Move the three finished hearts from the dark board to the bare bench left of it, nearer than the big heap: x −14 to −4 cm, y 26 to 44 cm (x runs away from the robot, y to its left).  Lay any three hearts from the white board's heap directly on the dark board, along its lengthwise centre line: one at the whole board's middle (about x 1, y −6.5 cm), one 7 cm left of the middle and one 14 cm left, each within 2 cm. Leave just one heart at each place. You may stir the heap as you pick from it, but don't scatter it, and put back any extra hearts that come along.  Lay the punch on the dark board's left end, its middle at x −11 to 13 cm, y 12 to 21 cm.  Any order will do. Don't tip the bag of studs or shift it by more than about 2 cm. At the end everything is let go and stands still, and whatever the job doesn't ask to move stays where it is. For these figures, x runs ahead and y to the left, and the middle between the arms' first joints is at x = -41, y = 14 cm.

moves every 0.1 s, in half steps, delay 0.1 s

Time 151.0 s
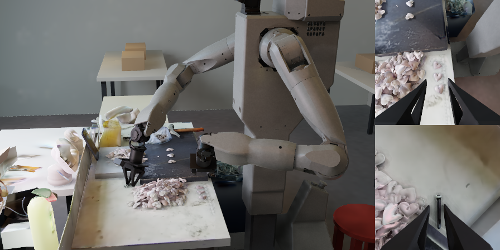C520 R437726672479594472426503567023e490638780 L512704656495581559600504503045e619665596

R500500500500500500484
R500500502500500500491
R500500500500500500491
R500500500500500500491
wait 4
R500478500
R500458500
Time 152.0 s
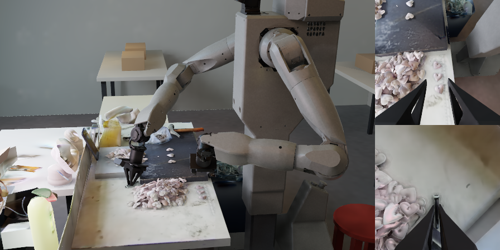C520 R437726672479594472425503566010e490638780 L512704656495581559600504503045e619665596

R504434502
R502412504
R526428517
R547456531
R558478542
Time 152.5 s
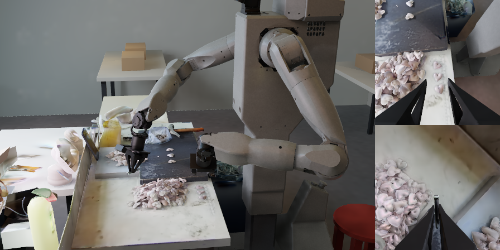C520 R440710673478593472425503566010e489634787 L512704656495581559600504503045e619665596

R567500547e512490560
R568504545e514488558
R566500543
R533490526
R537496528
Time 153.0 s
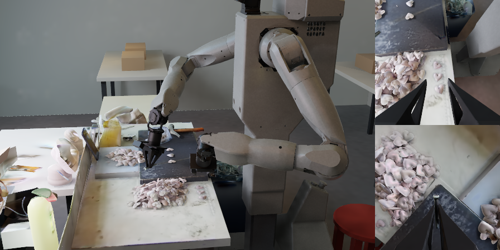C520 R457710683481594473425503566010e493633800 L512704656495581559600504503045e619665596

R545504531
R555504530
R534510524
R518518516
R513522509
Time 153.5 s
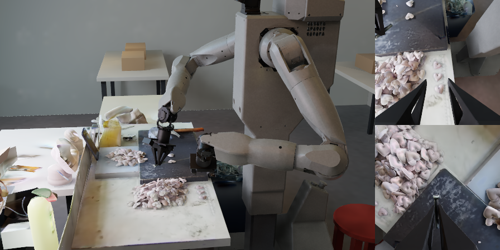C520 R466711689480594473425504566010e496634807 L512704656495581559600504503045e619665596

R513524509
R509520509
R507516507
R506514505
R500514502
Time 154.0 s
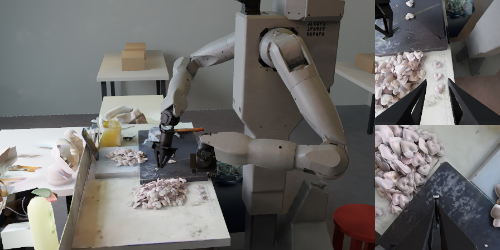C520 R468715690480594473425503566010e498635808 L512704656495581559600504503045e619665596

R498514500e512518499
R498516502e512520499
R506518501
R504512500
hold
